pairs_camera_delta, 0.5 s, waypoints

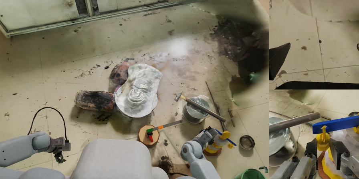R 464 249 1300, 62 -17 76, 62 71 -35, 21. L -407 373 1308, 16 42 89, 12 89 -44, 101. Camera 1476, 2 -45 -89

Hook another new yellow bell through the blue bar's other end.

R: position x=-5 y=+1 z=-2 rotation rx=-5.8 ry=-6.5 rz=+3.3 grip=-21 | L: position x=+0 y=+0 z=+0 rotation rx=+0.0 ry=+0.1 rz=+0.0 grip=-1
